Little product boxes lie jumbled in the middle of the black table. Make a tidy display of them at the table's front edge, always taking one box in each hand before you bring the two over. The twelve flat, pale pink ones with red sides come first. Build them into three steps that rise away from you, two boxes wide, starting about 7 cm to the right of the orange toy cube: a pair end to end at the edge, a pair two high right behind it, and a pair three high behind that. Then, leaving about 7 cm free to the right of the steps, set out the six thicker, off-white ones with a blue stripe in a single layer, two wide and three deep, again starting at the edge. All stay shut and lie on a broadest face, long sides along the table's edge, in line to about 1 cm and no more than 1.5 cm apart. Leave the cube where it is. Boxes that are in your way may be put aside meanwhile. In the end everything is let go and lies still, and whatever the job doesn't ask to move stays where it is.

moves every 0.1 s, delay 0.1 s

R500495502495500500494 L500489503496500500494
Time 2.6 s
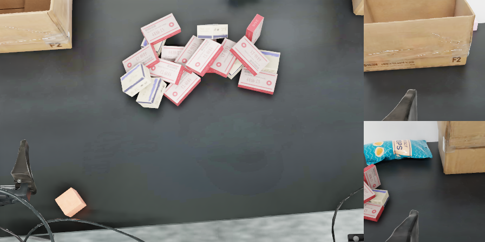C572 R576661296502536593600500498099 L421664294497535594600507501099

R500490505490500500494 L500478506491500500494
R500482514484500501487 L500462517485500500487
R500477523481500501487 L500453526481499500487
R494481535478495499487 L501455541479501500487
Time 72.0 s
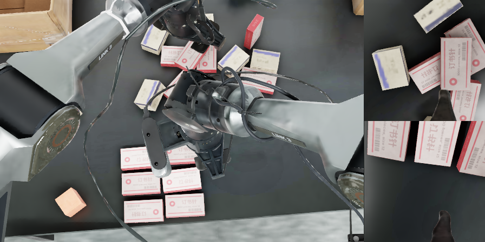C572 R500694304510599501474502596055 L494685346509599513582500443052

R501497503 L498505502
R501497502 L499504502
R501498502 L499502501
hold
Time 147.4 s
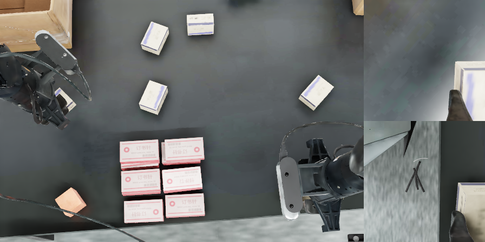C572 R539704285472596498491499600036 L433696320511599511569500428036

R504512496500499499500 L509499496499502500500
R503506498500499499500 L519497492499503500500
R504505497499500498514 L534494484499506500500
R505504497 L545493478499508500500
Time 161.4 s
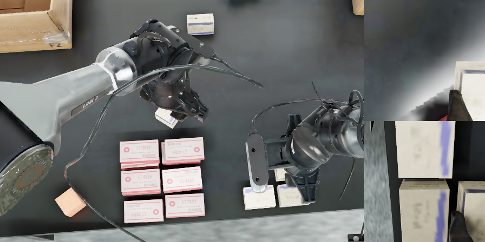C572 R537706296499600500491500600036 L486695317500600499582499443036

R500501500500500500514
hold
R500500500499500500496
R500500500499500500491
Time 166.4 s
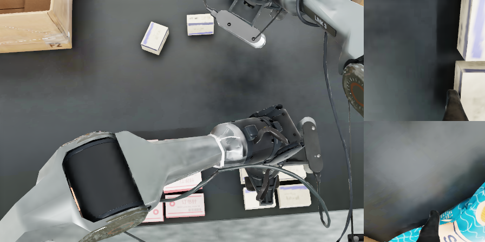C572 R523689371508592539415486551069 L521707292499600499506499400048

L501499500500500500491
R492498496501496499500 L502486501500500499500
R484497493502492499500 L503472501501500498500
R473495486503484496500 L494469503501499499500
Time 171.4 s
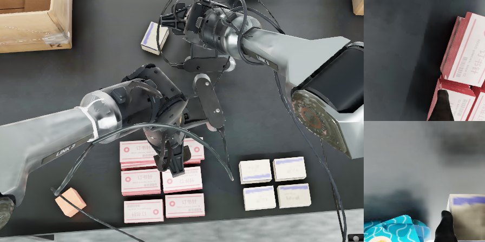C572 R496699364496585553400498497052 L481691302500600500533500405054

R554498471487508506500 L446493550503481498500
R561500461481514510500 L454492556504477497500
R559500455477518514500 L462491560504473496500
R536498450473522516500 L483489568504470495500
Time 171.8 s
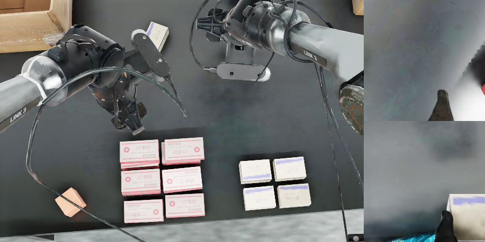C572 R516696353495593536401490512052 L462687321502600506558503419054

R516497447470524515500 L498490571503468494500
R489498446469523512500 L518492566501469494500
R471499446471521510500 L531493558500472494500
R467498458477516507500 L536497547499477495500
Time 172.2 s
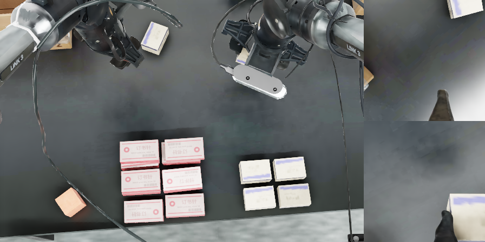C572 R518694339487599510410484541052 L464684346506599514583503444054

R467497469483512505500 L536501538499482496500
R480500482490507503500 L528510524498489498500
R490502490494504501500 L520517515498493499500
R497503495496502500500 L512515506498497500500
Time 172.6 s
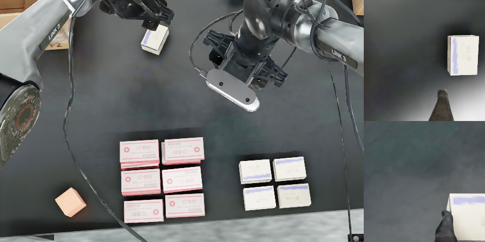C572 R510692332483599500416486552052 L474685356508599515591499459054

R499503496497501500500 L507509501
R499503497497500500500 L504504500
R499503497 L504502500
R499503498 L503502500
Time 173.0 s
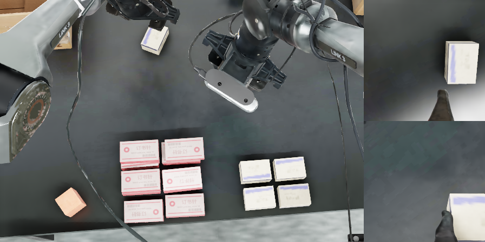C572 R510692332483599499416486552052 L475687357507599514592499460054

R499501499 L503502500
L502502499
L501502499
hold
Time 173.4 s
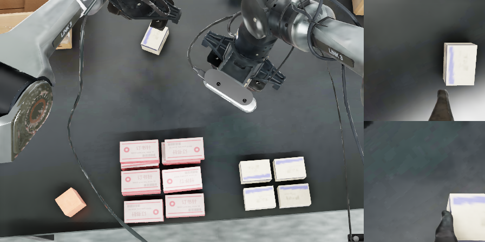C572 R510693332483599497416487553052 L475688357507599514592499460054

hold
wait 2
R500504501497504502500 L500514500
R500507501493508505500 L500528499499500501500
R500511501486515509500 L501540501
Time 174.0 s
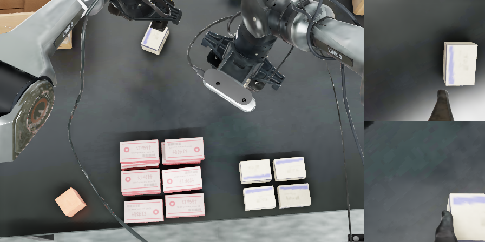C572 R509694332481598495418487556052 L475690357507599513592499460054

R500514501481520512500 L501546502
R500514500478522512500 L501540504
R499514499478522512500 L501532504
R499513499483516509500 L502522505
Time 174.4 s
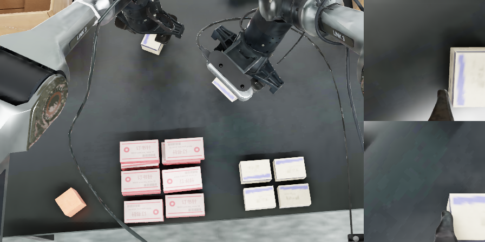C572 R510698333469593481432492573052 L476702357506599511591499460054

R499513499487511506500 L502516506502500499500
R499513500493506503500 L502510505
R500513500497503502500 L502504505
R500509500 L501500504
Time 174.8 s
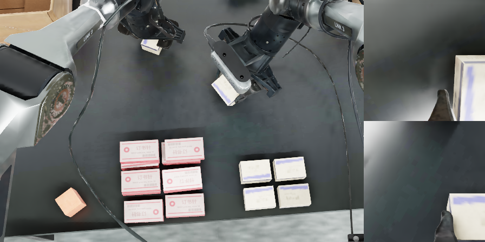C572 R510703333460588473442499582052 L476708358506599511591499460054

R501504502 L501499503
R502502502501501500514 L501499503502500499494
R502501502501501499511 L501499504502500499494
R502501502501501499506 L501499503502500499491
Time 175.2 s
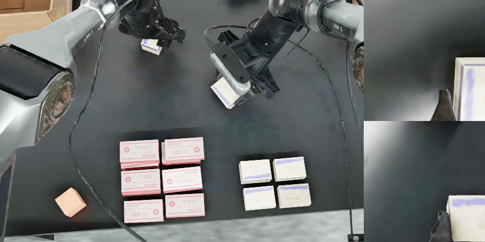C572 R510704333460587472442499582063 L476708359507599513591499460049

R502501502 L500500501501500500493
R503489502 L499500500500500500487
R504477502501499499500 L499500499500500500487
R502473500503499496500 L499500499500500500487
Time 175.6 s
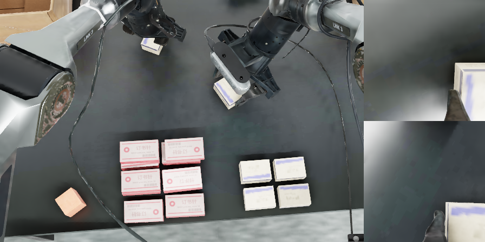C572 R510703333460587473443499582063 L477708359507599514591499460037

R499473496503499494500 L499501499499500500487
R499479496507500488507 L499500499499500500494
R498483495509500483507 L499500499500500500494
R499483497512501479500 L499488498500500500494
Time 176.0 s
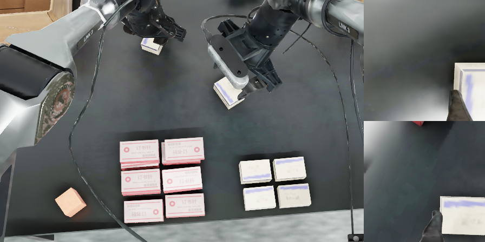C572 R509695333468593479443499582069 L477708359507599514591499460036

R501483499514501477500 L499476498500500500504
R501481501516501477500 L496469501
R501479503517501477500 L493466504499501500500
R501478503515501479500 L489473509499506500500
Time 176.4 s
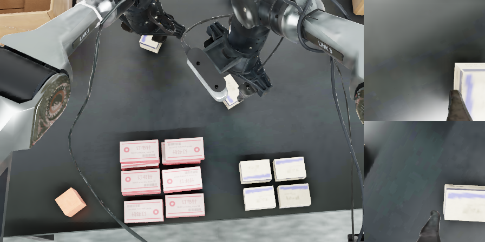C572 R509691332493600494442500582069 L476702358507599513591499459036

R502478502514501480500 L485481513499510501500
R503488501510501486500 L489487510499508501500
R503497503508501490500 L496492506500505500500
R502500503504501495500 L500497502
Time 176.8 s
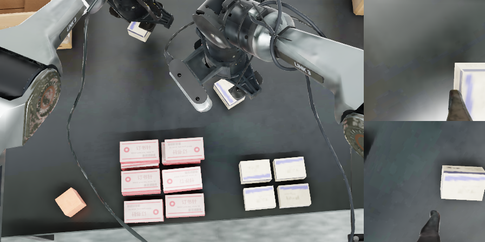C572 R508687332509599506442500582069 L471697362506599512588501452036

R502500502502500497500 L502499501
L502499500
L502499500
L502499500
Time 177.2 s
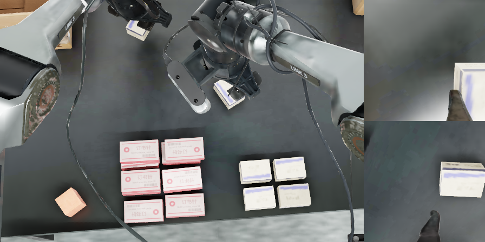C572 R508687332511599507443500582069 L471697362506599512587500452036

hold
hold
hold
hold
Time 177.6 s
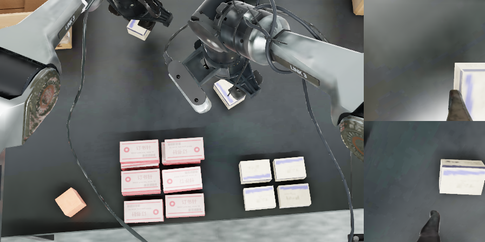C572 R509687333512599508443500582069 L471697362507599511587500451036

hold
hold
R499515499500501499500
R500530498499502499500
R502542500500503499500
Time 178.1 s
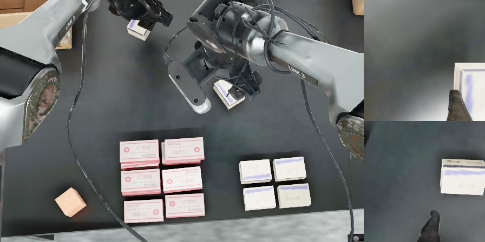C572 R509690332514599507444502583069 L471697362507599511587500451036

R504547502500503500500
R505540504
R504532503
R505524504
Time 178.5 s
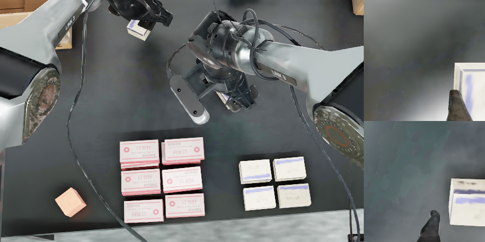C572 R510704332515599506445503584069 L471697362507599511587500451036

R505519504
R502510502
R499502501502500502500
hold
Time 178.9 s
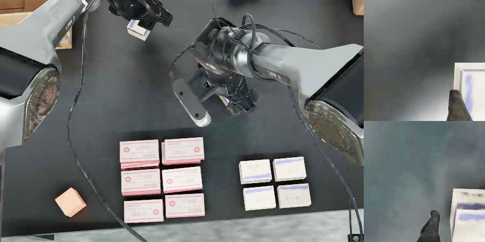C572 R510708333515599507445502584069 L471697362507599511587500451036

hold
R499498501501500502494
R499498501501500502494
R499498501501500501491
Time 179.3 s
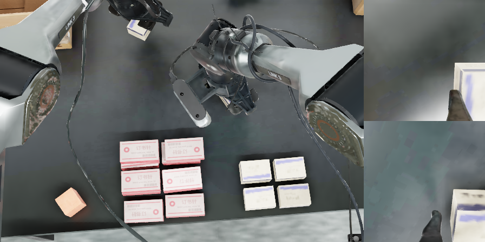C572 R510708333514599507445501584065 L471697362507599511587500451036

R500499500500500501494
R500500500500500500487
R500500500500500500487
R500500500500500500487
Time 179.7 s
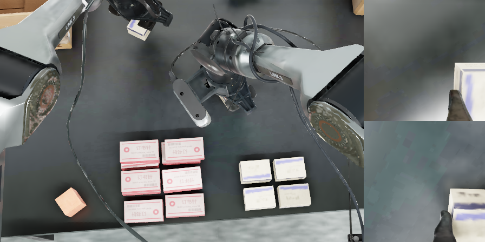C572 R510707333513599508445500584052 L471697362507599511587500451036

R500500500500500500487
R500500500500500500494
R500500500500500500494
R499489500500500501494
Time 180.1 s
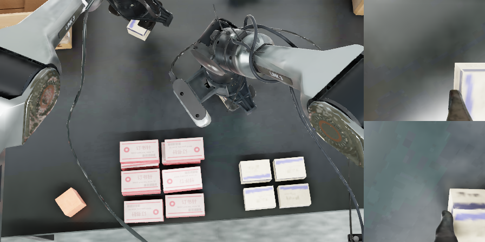C572 R510707333513599508445500584052 L471697362507599511587500451036

R497478499499501502504
R498474499
R501475498499500500500
R502478498
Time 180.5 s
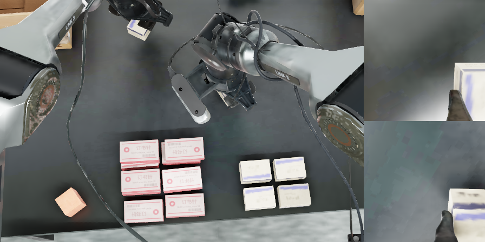C572 R510701333511599509445499584052 L471697362507599511587500451036

R503481499499500498500
R501486500
R500492500
R499495500
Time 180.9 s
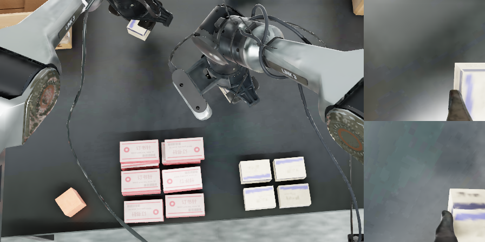C572 R510697333513599508446500584052 L471697362507599511587500451036

R499496500
R499496500
R498496500
R499497500
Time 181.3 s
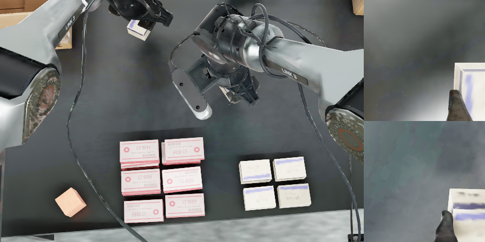C572 R510697333513599508446500584052 L471697362507599511587500451036

R499498500
hold
hold
hold
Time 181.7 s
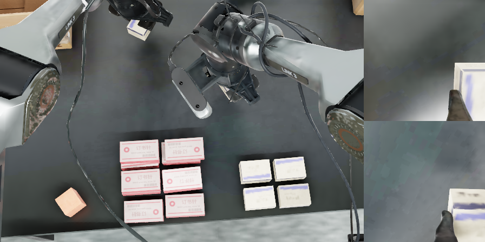C572 R510696333513599508445500584052 L471697362507599511587500451036

hold
R505500494500494501500
R510499489500488501500
R518500480499478501500 L508500493500504500500
R522501476499471501500 L516500485500508500500
R527501471500463501500 L528500470500517500500
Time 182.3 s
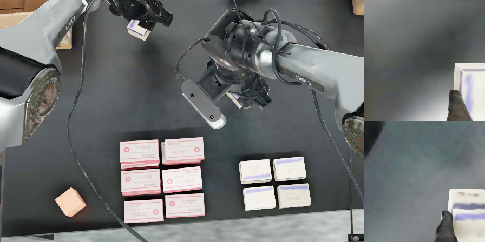C572 R514695328512599508433502574052 L472697361506599511587500450036

R530501469500458501500 L537499459500524499500
R531501468501455500500 L546497451501532498500
R532501468502455500500 L551497446502538498500
R530502469502458500500 L549497448503536498500
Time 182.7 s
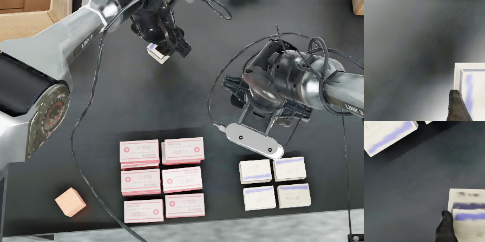C572 R525693314505599512405501530052 L485698346510599506566498425036

R529504470502462500500 L545497451503533498500
R521510478502472500500 L535497462503524498500
R515517485502481500500 L527497471502518498500
R507514493501491500500 L515497484502510498500
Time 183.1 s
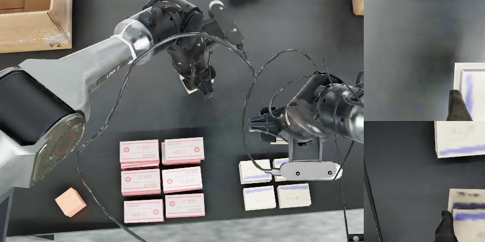C572 R532694305500599514400501497052 L497698333512599504541498409036

R504508497501496500500 L507496493502504498500
R503505500 L502496498
R504505499 L501496500
R504505499 L501496499
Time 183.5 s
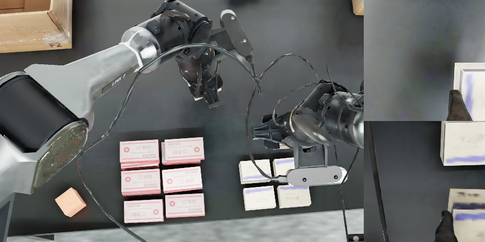C572 R533696304499599515400500493052 L500698330513599504536499407036

R504505498 L501497499
R503504499 L501497499
R502503499 L501498500
R501502499
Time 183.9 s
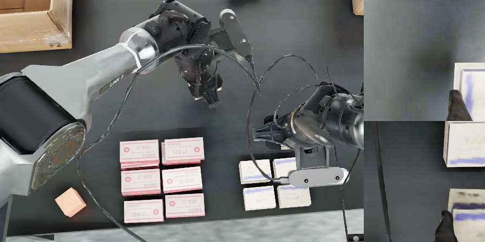C572 R534696304499599515400500491052 L500697330514599505536499407036

R501502499
hold
hold
hold
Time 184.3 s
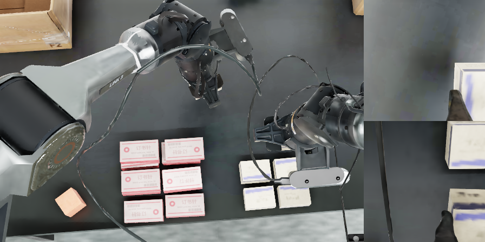C572 R534697304499599515400501491052 L500697330514599505536499407036

hold
R500509500
R500519500500502500500
R500523501
R499521501
R499517501
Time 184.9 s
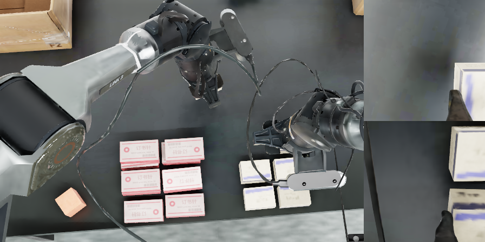C572 R534703304500599515400501492052 L500697330514599505536499407036

R499514501
R499508501
R499504501500499501500
R500501500500499501514
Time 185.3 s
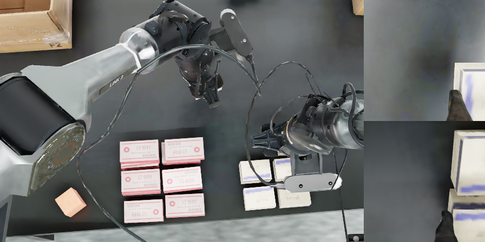C572 R534707304500599515400501492052 L500697330514599505536499407036

hold
R500500499500500500496
R500499499500501500491
R499489500
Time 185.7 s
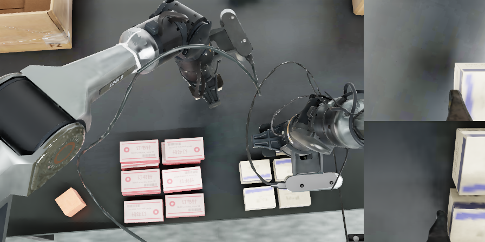C572 R534707304499599515400501491055 L500697330514599505536499407036

R498478501500503501500
R507475500499505501500
R517477500498507501500
R535481502497518502530
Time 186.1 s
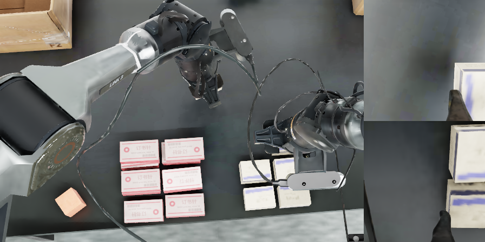C572 R535702304498599515400499495055 L500697330514599505536499407036

R549484503496527503530
R555486501495536504517
R554487500494540504500
R546487500494542505500 L506499492500502500500
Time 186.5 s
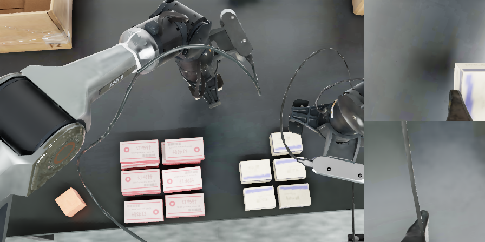C572 R552696308499599512405495532085 L500697330514599505536499407036

R540486501494543505500 L513498484500504500500
R532485505495544505500 L524495471499509501500
R526483507496545504500 L531494461499512501500
R519483508496545503500 L536492454499515501500
